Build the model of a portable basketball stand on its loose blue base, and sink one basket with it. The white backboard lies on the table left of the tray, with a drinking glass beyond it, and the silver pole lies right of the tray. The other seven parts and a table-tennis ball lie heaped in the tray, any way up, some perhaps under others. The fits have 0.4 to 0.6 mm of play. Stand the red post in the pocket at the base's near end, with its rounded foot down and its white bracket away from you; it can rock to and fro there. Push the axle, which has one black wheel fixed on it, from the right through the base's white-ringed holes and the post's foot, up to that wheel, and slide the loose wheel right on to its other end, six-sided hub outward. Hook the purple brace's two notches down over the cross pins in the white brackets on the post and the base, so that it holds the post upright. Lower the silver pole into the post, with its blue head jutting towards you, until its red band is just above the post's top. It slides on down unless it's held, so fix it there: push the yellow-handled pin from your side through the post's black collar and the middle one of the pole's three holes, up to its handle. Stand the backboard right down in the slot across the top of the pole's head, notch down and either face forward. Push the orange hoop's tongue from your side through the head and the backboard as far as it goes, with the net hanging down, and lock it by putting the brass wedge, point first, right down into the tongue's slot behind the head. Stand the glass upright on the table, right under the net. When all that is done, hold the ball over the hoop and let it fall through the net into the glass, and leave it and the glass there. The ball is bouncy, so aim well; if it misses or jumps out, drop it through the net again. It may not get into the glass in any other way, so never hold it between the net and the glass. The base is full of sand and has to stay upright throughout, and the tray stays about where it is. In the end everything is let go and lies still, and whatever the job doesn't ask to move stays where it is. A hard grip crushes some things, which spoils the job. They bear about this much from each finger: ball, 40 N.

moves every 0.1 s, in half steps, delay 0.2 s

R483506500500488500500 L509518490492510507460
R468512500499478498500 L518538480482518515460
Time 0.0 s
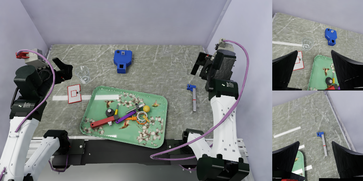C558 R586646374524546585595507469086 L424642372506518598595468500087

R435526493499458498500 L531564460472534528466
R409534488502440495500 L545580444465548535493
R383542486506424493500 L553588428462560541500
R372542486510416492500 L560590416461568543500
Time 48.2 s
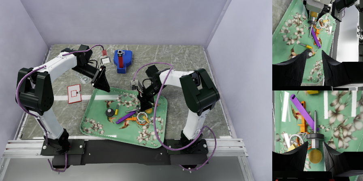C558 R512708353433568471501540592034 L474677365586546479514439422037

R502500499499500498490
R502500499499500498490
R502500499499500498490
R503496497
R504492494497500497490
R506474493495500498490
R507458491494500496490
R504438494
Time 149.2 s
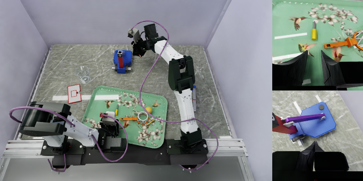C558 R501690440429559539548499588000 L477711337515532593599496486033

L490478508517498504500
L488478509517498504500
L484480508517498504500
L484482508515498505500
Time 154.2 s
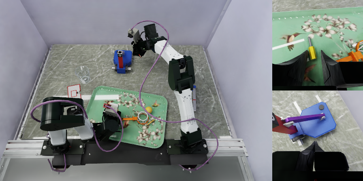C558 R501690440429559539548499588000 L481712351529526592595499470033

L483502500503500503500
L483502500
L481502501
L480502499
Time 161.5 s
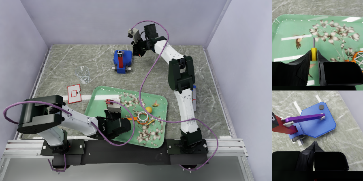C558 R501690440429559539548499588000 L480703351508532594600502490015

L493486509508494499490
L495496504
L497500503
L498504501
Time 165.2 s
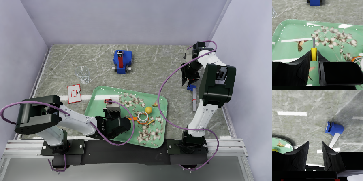C558 R585702388493598516600508497033 L480700352506527596600500494015

R549514427472520494500
R523512444477512496500
R510512453480506497500
R504510460482504498500
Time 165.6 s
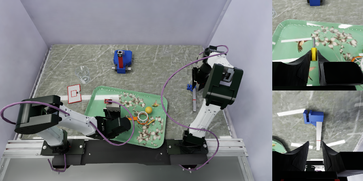C558 R594702382497599510599504486033 L480700352506527596600500494015

R502508463483504500500
R503508464483504500500
R501508465483504500500
R503508469485504500500
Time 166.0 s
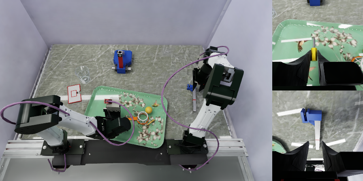C558 R594703381497600509599504485033 L480700352506527596600500494015

R501508476489502500500
R500508485491502499500
R502506493
hold
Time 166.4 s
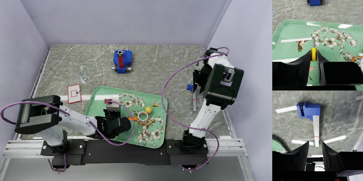C558 R594703377497600503599503484033 L480700352506527596600500494015

R500498504
R500496506
R500496506
R500496506
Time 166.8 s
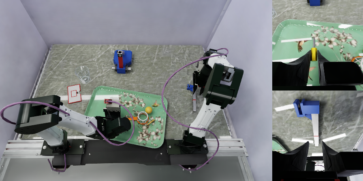C558 R594704376498600501599503483033 L480700352506527596600500494015

R500496506
R500496506
R500496506
R500496506
R501504513506498500500
R501512519509498496500
R502530521509498496500
R503546518507498495500
R499562509
R498570501
R497562497499500498500
R497550497499500498500
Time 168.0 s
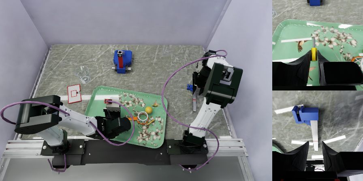C558 R595709378499600503599502483033 L480700352506527596600500494015

R497534499
R497526499499500498500
R497520497
R497516497
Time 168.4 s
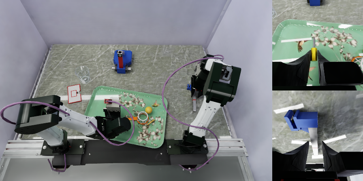C558 R595715377499600502598501482033 L480700352506527596600500494015

R497516497
R497514497
R497514497
R494512496
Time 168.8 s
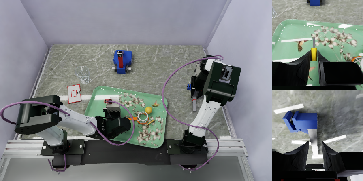C558 R595715377499600502598501482033 L480700352506527596600500494015

R495508498
R496504500
hold
hold
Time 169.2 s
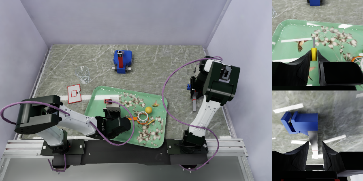C558 R595717377499600501598501482033 L480700352506527596600500494015

hold
hold
R499498498498500501472
R501498497498500501472
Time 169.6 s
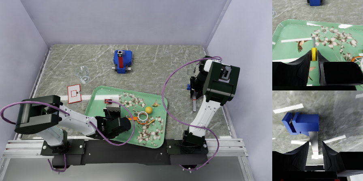C558 R595717377500600502598501483033 L480700352506527596600500494015

R499498498498500501482
R500498500500498500491
R500498500500500500491
R501500502500500500491
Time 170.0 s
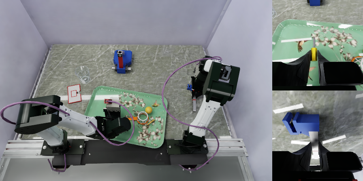C558 R595717377500600502598501483016 L480700352506527596600500494015

R500494496498500501490
R499490492496500501490
R498472490
R497456486494500502490
R498434490
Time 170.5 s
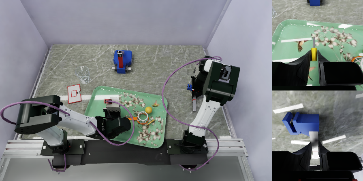C558 R595717377500600502598501483016 L480700352506527596600500494015

R500416500500500500490
R506414515508500499490
R507420519512498497490
R505436513510498498490
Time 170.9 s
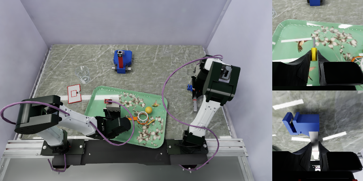C558 R594713375498600497598501483016 L480700352506527596600500494015

R504450509510500498490
R503460507508500499490
R503462507508500499490
R504462509510500498490
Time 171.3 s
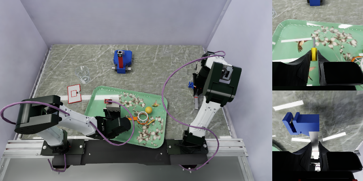C558 R594709376498600498598501483016 L480700352506527596600500494015

R504462509510498498490
R504464511510500498490
R504474511508500499490
R502490506
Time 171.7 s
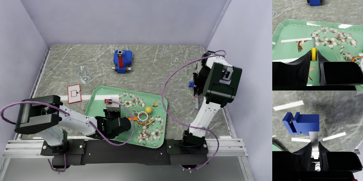C558 R594707376499600499598501483016 L480700352506527596600500494015

hold
R499508496
R499508498
R499506498
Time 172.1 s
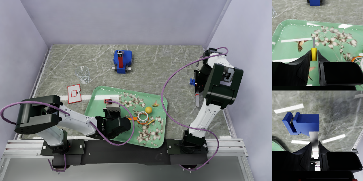C558 R595703377500600503598501483016 L480700352506527596600500494015

R499506498
R497506499
R497506499
R499506498
R499506498
R499506498
R487500510506498504490 L506498510494502502490
R474494521513498506490 L513498521489506504490
R447476540526492511490 L520484552485508506490
R424458553538490515490 L529468579482508503490
R398434564551484521490 L536438613486508497490
R383414569559482524490 L541418632492510490490
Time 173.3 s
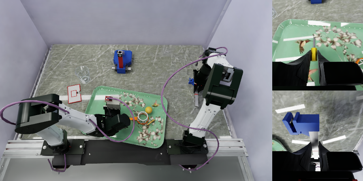C558 R592703379497600506599504485016 L478701356505531595600504494015

R377406570563480529490 L537408642498512490490
R373408569564478531490 L536404645505516491490
R369412565563474535490 L537406642510518494490
R368412563561472536490 L537412642514518497490
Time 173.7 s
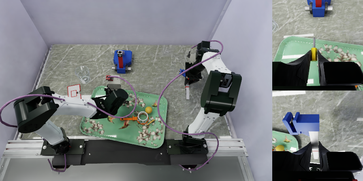C558 R576692387486595528599515499016 L479691376502536593600501497015

R367408565562468538490 L533430629513516499490
R366404570565466539490 L527440618513514499490
R364402569565462539490 L524452589512512497490
R364400569565458541490 L523460568511508496490
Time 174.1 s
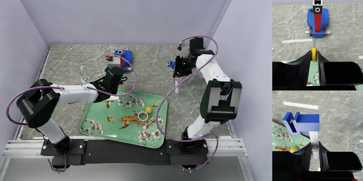C558 R558682394468583546595526519016 L479680397504532595600500496015

R363394567564456542490 L523470542509508496490
R364390564564454542490 L524476529507508495490
R366388563561452540490 L521478522507506495490
R366390563558450539490 L520476522506506493490
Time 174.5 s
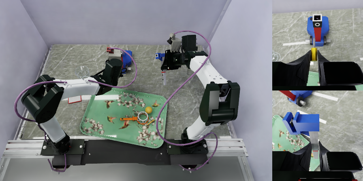C558 R540673401446564555584533543016 L480677404505530595600502494015

R368388569555448536490 L518478523506504493490
R369376571558448537490 L517478521506504493490
R369362571560446537490 L514482518507504495490
R368358563560444537490 L510488509505504496490
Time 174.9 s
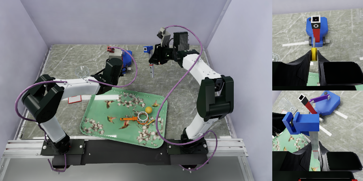C558 R523666409427545551567535566016 L481676405506529595600501493015

R367364556559442535490 L506494504
R370374547559440535490 L503496503
R373390539557438531490
R378402533557438529490
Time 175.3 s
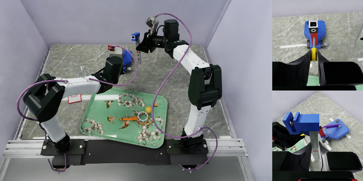C558 R505653420411525539545527585016 L482674407509527596600499491015

R397426521553448524490
R414446510547456522490
R445472498534470517490
R464484497527480513490
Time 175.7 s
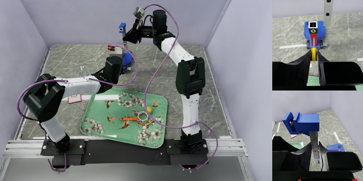C558 R487646428402508518519512597016 L483674407509527596600499491015

R483486494519488510490
R490484495516492509490
R491484495514494508490
R491488495511496506490
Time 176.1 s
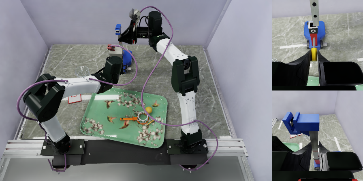C558 R483647428400503509509505599016 L483674407509527596600499491015

R492490497509496505490
R492494497506496504490
R492494497504496505490
R492494497504496505490
